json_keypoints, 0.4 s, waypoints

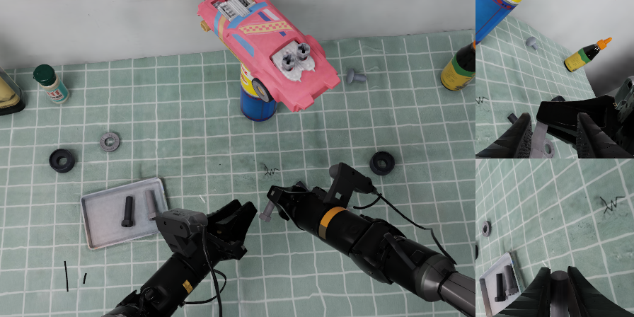R 302 -40 115, 55 50 -67, -22 -68 -70, 11. L 273 27 155, 67 -71 -22, -35 -56 75, 29. Camera 91 49 953, 32 -3 -95, -10 -100 0
{"right": {"points": [235.3, -99.3, 194.9, 305.3, -29.1, 125.5, 298.4, -50.0, 104.2]}, "left": {"points": [192.5, 111.8, 182.1, 264.3, 13.0, 173.7, 281.1, 40.3, 137.1]}}

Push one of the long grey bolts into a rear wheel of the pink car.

{"right": {"points": [250.8, -110.9, 210.6, 300.5, -45.9, 122.3, 288.3, -56.1, 110.2]}, "left": {"points": [175.6, 101.4, 181.9, 246.4, 2.1, 169.8, 262.6, 30.6, 132.6]}}
